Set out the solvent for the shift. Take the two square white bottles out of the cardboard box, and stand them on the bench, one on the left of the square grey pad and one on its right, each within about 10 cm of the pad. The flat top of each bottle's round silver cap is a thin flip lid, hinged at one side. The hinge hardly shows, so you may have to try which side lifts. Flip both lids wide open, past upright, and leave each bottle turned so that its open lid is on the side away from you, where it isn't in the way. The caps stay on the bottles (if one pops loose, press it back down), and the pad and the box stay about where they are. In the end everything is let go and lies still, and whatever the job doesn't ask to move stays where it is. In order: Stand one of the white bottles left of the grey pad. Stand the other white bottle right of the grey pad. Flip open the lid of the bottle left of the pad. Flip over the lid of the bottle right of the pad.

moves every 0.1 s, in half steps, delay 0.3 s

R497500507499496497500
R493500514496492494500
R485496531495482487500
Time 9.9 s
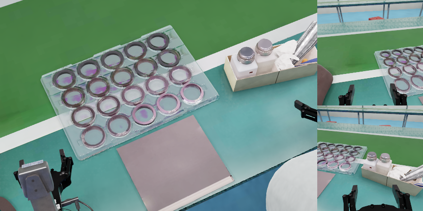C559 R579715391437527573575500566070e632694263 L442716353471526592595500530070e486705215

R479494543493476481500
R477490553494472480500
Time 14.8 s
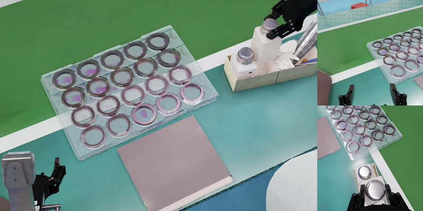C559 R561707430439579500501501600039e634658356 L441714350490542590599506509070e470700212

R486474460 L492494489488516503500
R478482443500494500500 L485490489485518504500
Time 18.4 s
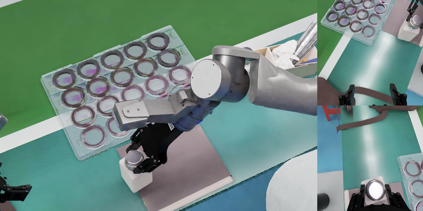C559 R486721352442579479466500594039e604676358 L434706338534582546581500441070e426656227

R469504481500496500500
R472508484
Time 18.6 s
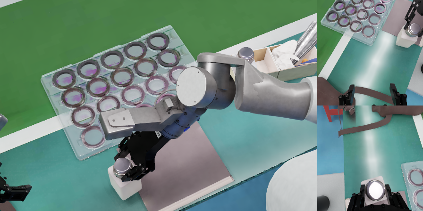C559 R480721348443579478465500593039e598676358 L434706338534582546581500441070e426655227

R474508485499496502500
R481506489
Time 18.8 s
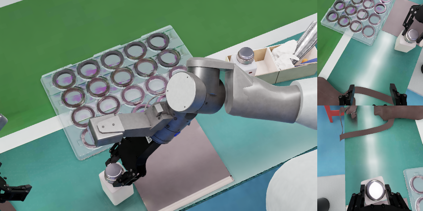C559 R476722346443579477463500593039e594677358 L434706338534582546581500441070e426655227

R490510493
R493512492 Le498486499
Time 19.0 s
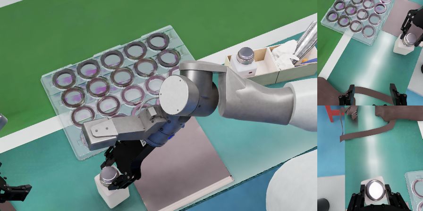C559 R474723345443579477462500593039e592677357 L434706338534582546581500441070e426655227

R494514493 Le496486498
R494514493
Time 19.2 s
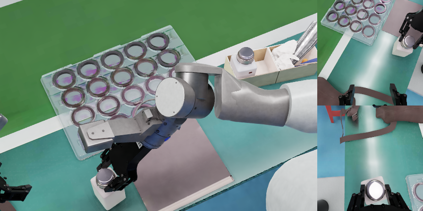C559 R473723344443579476462500592039e590677357 L434706338534582546581500441070e426655227

R495510496
R498508495
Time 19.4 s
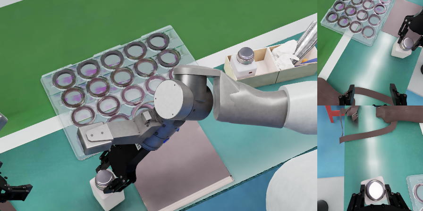C559 R472725344443579476462500592039e590678357 L434706338534582546581500441070e425654226

R497506496
R498504495e498494504
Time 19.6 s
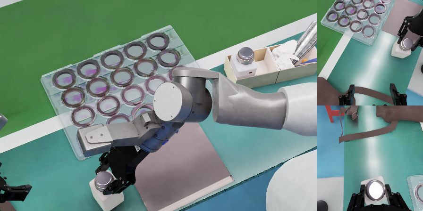C559 R472726344443579476462500592039e590678356 L434706338534582546581500441070e425654226

R500504496
R503504499
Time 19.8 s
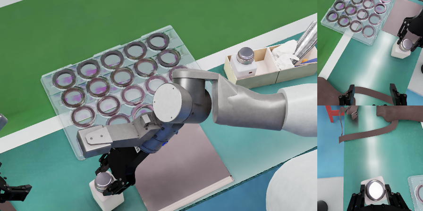C559 R472727344443579476462500592039e590678356 L434706338534582546581500441070e425654226

R503504499
R503504499
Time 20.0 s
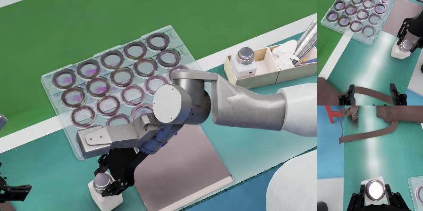C559 R471727343443578476462500592039e590678357 L434706338534582546581500441070e425654226

R503504499
R503504499
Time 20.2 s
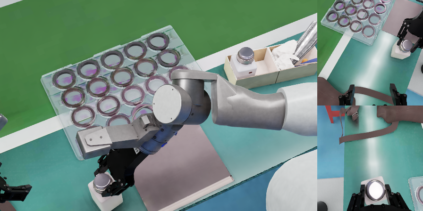C559 R471727343443578476461500592039e590678357 L434706338534582546581500441070e425654226

R502504501
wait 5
R503502499501500498532
R503500499501500498532
R503480504502500501523
R508466506501498503506
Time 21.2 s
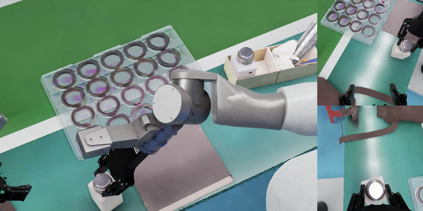C559 R471727343443579476461500592043e590678357 L434706338534582546581500441070e425654226

R520452518501498503500
R531446528503498499500
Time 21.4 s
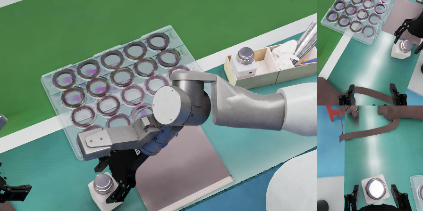C559 R472728343444580476462501592067e590677357 L434706338534582546581500441070e425654226

R538456542505496498500
R539470548508494497500
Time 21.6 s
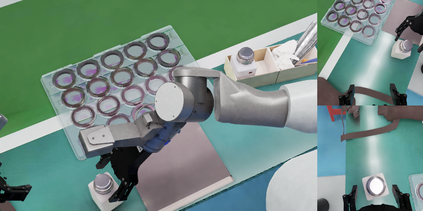C559 R474725344444579476461501592069e591676358 L434706338534582546581500441070e425654226

R545484555509494495500
R544484552507492494500
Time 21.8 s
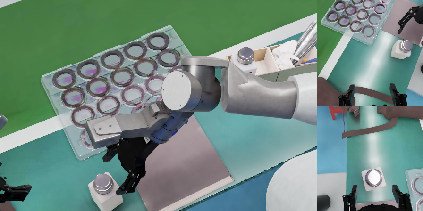C559 R478721347446580475460501592069e594673360 L434706338534582546581500441070e425654226

R544486556507494494500
R543486558509494495500
